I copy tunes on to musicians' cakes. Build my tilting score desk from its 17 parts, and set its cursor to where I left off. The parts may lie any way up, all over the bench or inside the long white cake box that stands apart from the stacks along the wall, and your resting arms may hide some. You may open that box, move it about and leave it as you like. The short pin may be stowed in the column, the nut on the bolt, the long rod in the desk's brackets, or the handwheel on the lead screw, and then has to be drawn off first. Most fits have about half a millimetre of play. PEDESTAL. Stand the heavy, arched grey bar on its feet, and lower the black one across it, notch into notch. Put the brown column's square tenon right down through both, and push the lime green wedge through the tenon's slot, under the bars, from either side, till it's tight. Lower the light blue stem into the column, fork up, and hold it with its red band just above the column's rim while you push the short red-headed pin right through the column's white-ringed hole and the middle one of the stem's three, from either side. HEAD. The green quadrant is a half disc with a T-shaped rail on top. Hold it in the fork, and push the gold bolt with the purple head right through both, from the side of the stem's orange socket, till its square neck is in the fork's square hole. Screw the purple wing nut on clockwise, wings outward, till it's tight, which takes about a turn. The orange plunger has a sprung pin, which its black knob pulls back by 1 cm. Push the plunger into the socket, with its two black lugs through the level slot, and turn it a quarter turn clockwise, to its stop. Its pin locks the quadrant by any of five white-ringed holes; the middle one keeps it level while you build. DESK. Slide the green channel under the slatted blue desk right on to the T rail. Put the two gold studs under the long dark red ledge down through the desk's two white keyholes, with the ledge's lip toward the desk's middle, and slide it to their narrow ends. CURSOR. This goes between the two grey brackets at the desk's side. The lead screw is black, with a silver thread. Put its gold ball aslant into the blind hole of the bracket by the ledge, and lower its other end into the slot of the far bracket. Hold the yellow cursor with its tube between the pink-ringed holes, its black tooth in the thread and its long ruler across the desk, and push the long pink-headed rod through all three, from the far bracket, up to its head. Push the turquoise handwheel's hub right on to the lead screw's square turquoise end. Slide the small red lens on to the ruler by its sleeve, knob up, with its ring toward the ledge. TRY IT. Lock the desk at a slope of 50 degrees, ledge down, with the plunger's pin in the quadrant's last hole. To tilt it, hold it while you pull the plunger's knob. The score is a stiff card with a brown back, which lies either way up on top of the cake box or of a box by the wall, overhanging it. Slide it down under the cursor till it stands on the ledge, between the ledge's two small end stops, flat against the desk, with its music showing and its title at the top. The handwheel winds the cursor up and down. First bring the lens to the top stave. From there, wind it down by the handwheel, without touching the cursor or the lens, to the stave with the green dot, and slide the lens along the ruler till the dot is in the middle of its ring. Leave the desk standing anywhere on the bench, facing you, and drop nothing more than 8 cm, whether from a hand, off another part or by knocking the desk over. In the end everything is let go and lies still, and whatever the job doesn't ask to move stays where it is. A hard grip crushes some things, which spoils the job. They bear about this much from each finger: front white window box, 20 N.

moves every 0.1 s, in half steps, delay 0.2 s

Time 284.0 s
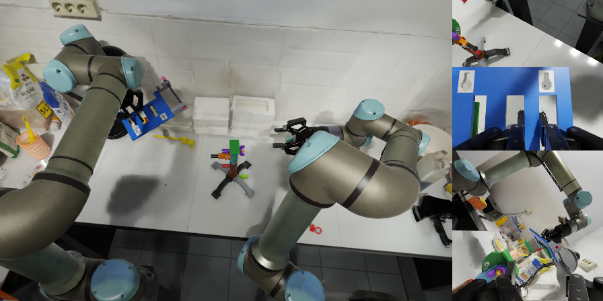C556 R544682389400499496499414551053 L439674400535592485415525453019

L599456469501516488490
L524490491
L500500498
hold
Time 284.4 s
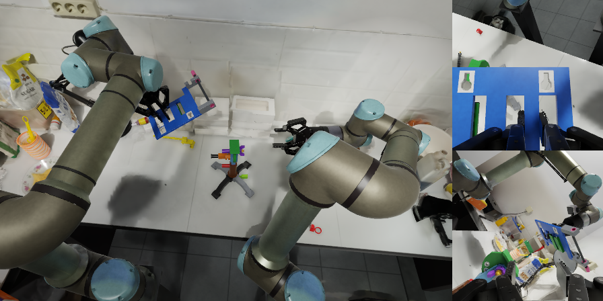C556 R544682389400499496499414551053 L453668396540590482413530460019

hold
L523514511500506504490
L578554536497522518490
L653604562494542534490
L705638564494554544490
L710640544498554542490
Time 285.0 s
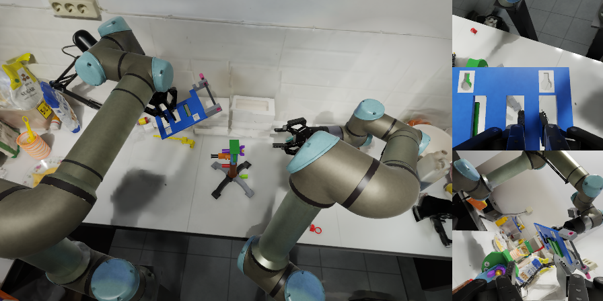C556 R544682389400499496499414551053 L465676401528593476407521471019

L657604520502540532490
L576550506501518516490
L520512501
hold
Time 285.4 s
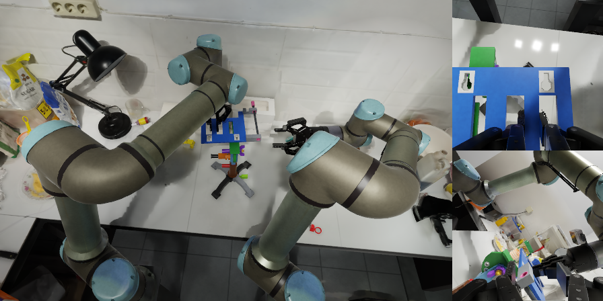C556 R544682389400499496499414551053 L495696407501596472400500497019

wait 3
L500502498
hold
L500502496
L502500494
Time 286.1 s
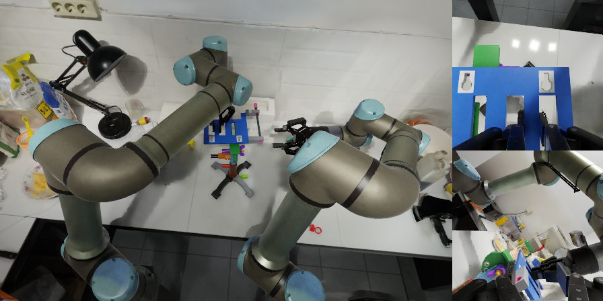C556 R544682389400499496499414551053 L495696407501596472400500496019

L502502492
L500502494
L500502496500502498490
L500502496
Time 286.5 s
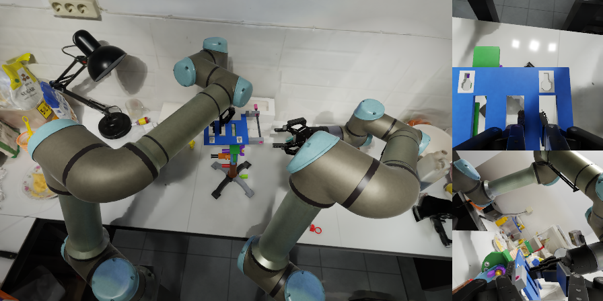C556 R544682389400499496499414551053 L496697406501596472400500496019

L500502494
L498502494
L500500494
L500500494
